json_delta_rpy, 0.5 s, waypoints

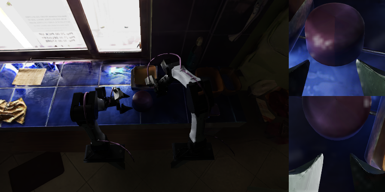R 339 -54 82, -16 63 -76, 97 25 0, 47. L 301 118 45, 24 -95 -19, -97 -24 -1, 84. Camera -175 18 983, 48 0 -88, -2 -100 -1

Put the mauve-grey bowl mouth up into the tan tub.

{"right": {"position": {"x": 3.4, "y": 4.2, "z": -7.4}, "rotation": {"roll": -1.1, "pitch": 0.5, "yaw": 0.4}, "grip": 0.55}, "left": {"position": {"x": -4.2, "y": 3.0, "z": 0.5}, "rotation": {"roll": -1.2, "pitch": 1.5, "yaw": 0.0}}}
